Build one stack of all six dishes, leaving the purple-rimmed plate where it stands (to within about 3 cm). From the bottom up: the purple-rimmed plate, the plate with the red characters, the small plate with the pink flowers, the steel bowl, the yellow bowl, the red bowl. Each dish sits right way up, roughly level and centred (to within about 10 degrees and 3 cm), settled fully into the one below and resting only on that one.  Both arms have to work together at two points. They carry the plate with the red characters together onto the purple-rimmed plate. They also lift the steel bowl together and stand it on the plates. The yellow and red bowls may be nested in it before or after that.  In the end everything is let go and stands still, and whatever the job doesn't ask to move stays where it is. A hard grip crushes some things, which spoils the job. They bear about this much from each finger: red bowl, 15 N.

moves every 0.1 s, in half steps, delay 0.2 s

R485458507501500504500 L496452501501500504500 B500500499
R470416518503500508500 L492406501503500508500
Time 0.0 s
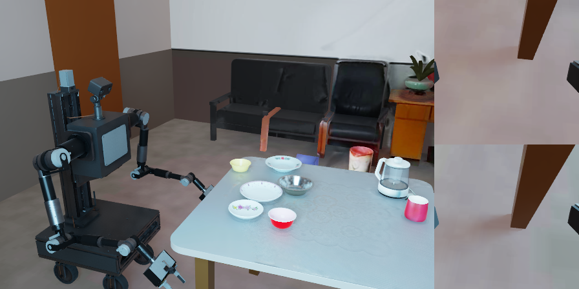C521 R458811609570568476468499405081e320774651 L507822808570567475467499406082e373776860 E500526

R472398516502500506500 L497386497502502506500
R470398517503498508500 L495390497503502508500
R470398517503498508500 L495388497503500508500
R472400516504500505500 L497386497502500506500
R472400518504500505500 L497386497502500506500
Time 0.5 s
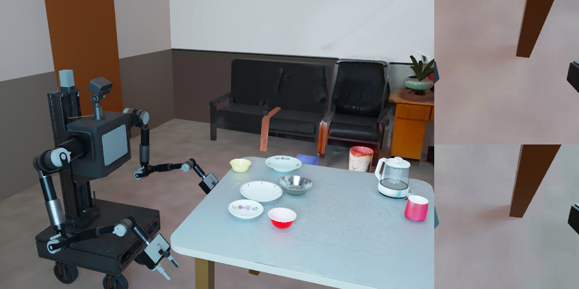C521 R449789613563574478468499405081e324772648 L504799809564574478468498405082e380774856 E500526

R472398518502498506500 L497386497503502508500
R472398516503498508500 L497386497503502508500
R472398516503500508500 L489388480495498510500e510378239
R481396513502500506500e532426487 L487386475492498509500e539392420
R489394510502498506500e534414487 L495380497501500504500e547406482
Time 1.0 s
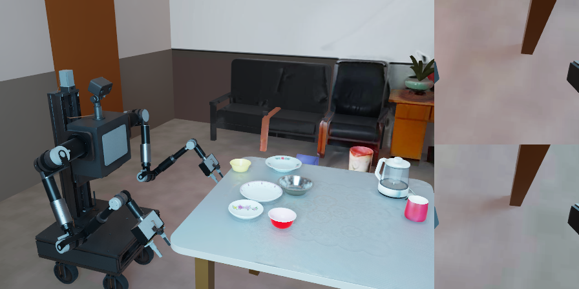C521 R441763617557580480467499405081e337766643 L502770811557580481467501405082e391765816 E500526

R496394508502498506500e540408487 L497380499503500503500e544406487
R501394508503498508500e559416482 L501380497501500504500e556416483
R503394508503498508500e577420478 L501380497501500504500e575430498
R504396507503500508500 L503382497502500506500
R504398507503500508500 L506384498504502505500
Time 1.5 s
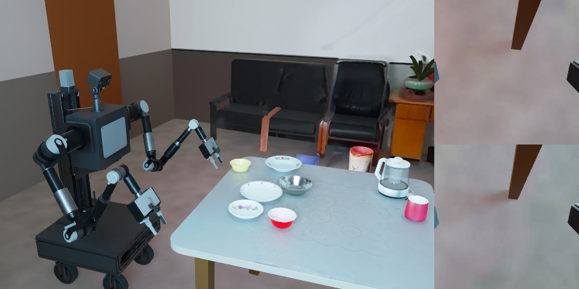C521 R437736618551584482467500406081e352747637 L500740808549585482468498405082e407742804 E500526

R504396507502498506500 L506382498504500505500e606434526
R506396506502498506500 L506382498502500506500e607428536
R506396506502498506500 L508382504504500505500
R504396507502498506500 L506382500504500505500
R504396505503498508500 L504382499504500507500e575398511
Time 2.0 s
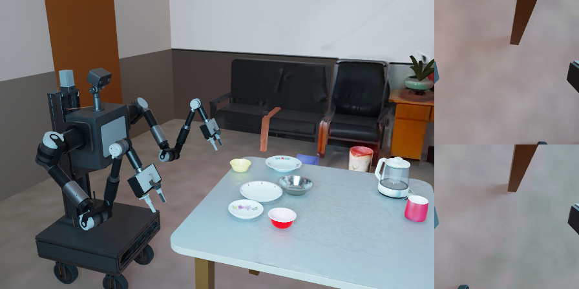C521 R438709619543589484466500406081e374726630 L500711808543589484468498405082e432724807 E500526

R504418505 L504410499e559422518
R502444506501498502500 L505438503503500501500
R502454506501498504500 L501450502
R502452506501498504500 L500448500501500502500
R502454506503498503500 L502450499501500504500
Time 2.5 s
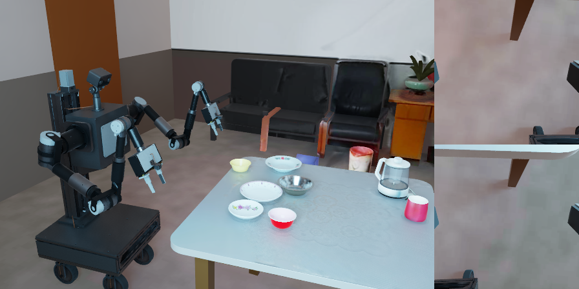C521 R438688619538591485466500406081e386705628 L500688807538592486468499405082e447704807 E500526

R503452508503496503500 L503448501e513446521
R501452508501496504500 L500448500501500504500e515448525
R501452510501498504500 L499448503
R501452508501498504500 L501448502503500503500
R501452510503498503500 L501448502
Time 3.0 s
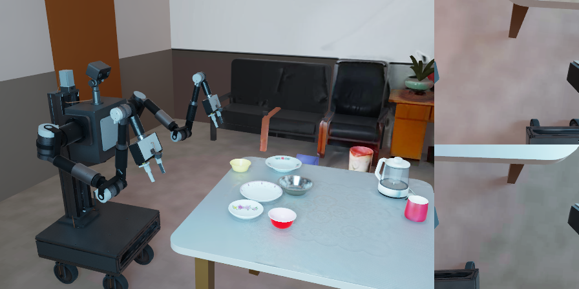C521 R438676619535593487466499406081e391692635 L501676806535593487468498405082e449691809 E500526

R503454508503498501460 L500448500501500504460
R503470508501498504460 L500468500501500504460
R502470506502498506470e503462514 L500468500501500502471e507468521
R501458504501498504481e503456514 L501458502501500504481e510456522
R500454506503498501495 L501448504503502503494
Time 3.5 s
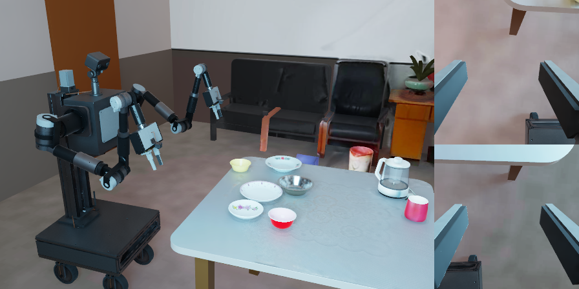C521 R438665620532594488466500406038e394679643 L500665806532594488468499405039e450679810 E500526

R500470506501498504500 L500468500
R501470504502498506500 L501468502503500501500
R501460504502498506500 L499458503
R500454506501498502500 L500448500501500504500
R502470506501498504500 L500468500e506464519
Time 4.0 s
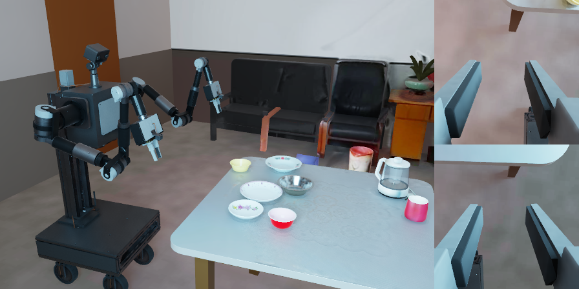C521 R438656620530595489466500406026e394669644 L500656806529595489468499405027e451669812 E500526

R501468504502498506500 L500468500e507466521
R499458504 L501456504503500503500
R499456504 L501448502
R501472504501498504500 L501468502
R502470506502498506500 L500470500501500502500
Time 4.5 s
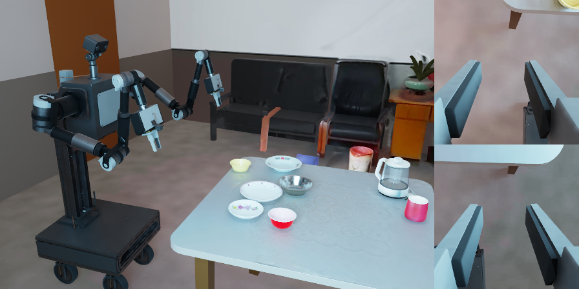C521 R438646620527596490465500406026e394657645 L500646806527596490468499405027e452658815 E500526

R500458506 L498458501502500506500
R501472504 L501468502e509466514
R501492504 L501488502e507490515
R499500504 L501496504
hold
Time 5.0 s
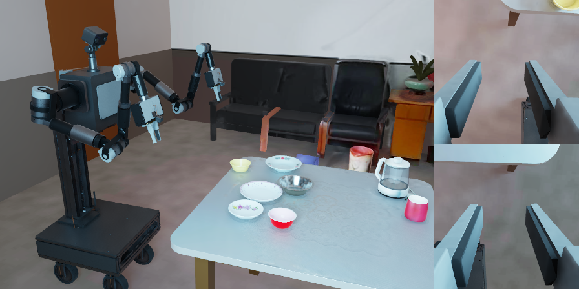C521 R438638621525596490466499406026e394649645 L500638806524597490468499405027e452649815 E500527

hold
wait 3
E500597
E500597
E500550
E500511
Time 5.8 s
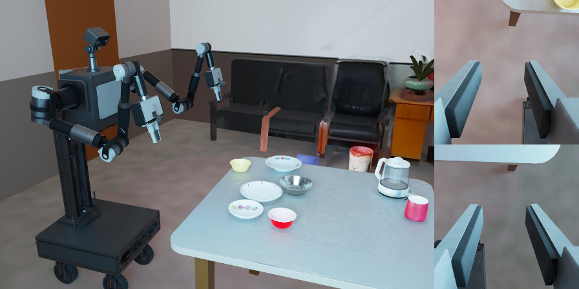C521 R438638621525596490466499406026e394648645 L501638806524597491468499405027e452649816 E500537

hold
hold
B505500500
B510501500
B515501500
B518501500
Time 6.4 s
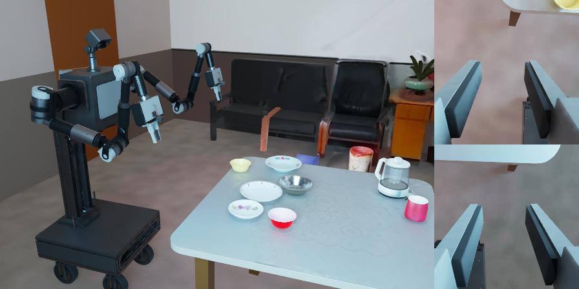C521 R439638621525596490466499406026e395648645 L501638806524597491468499405027e453649816 E500546

B519502500
B519502500
B519502500
B519502500
B519502500
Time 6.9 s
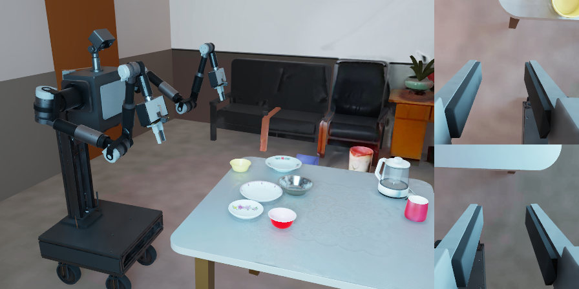C521 R444638619525596490466499406026e400648643 L506638804524597491468499405027e458649814 E500546

B519503500
B519503500
B519503500
B519502500
B519502500
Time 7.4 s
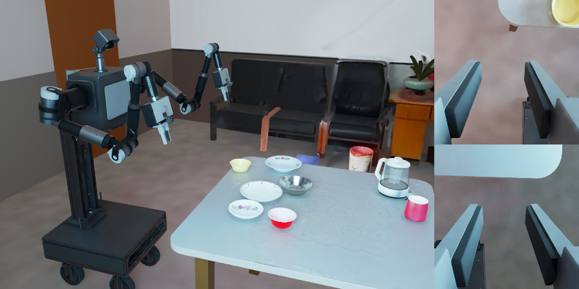C521 R450638618525596490466499406026e406648642 L512638803524597491468499405027e464649813 E500546

B519502500
B519502500
B519502500
B519502500
B519502500
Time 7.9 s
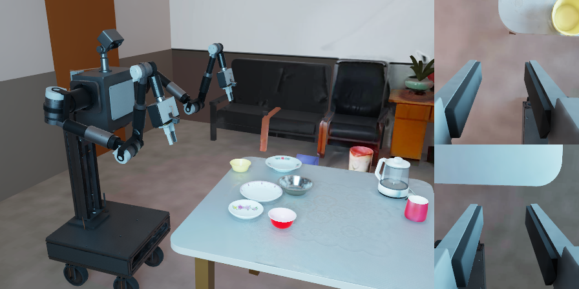C521 R456638616525596490466499406026e411648640 L518638801524597491468499405027e470649811 E500546

B519503500
B519503500
B519503500
B519502500
B519502500
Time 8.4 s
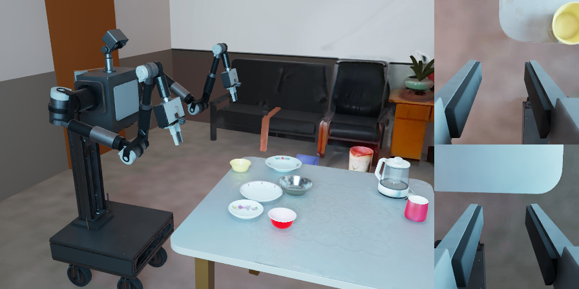C521 R462638615525596490466499406026e417648639 L524638800524597491468499405027e476649810 E500546

B519502500
B519502500
B519502500
B519502500
B519502500
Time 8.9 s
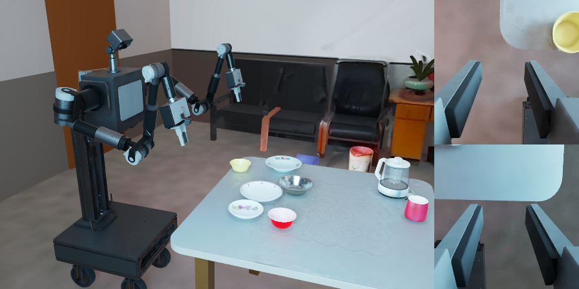C521 R468638613525596490466499406026e423648637 L530638798524597491468499405027e482649808 E500546

B519503500
B519503500
B519503500
B519502500
B518502500
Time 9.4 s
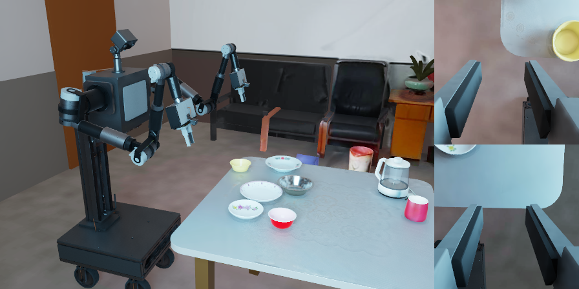C521 R474638612525596490466499406026e429648636 L536638797524597491468499405027e487649807 E500546

B518502500
B518502500
B519502500
B519502500
B519502500
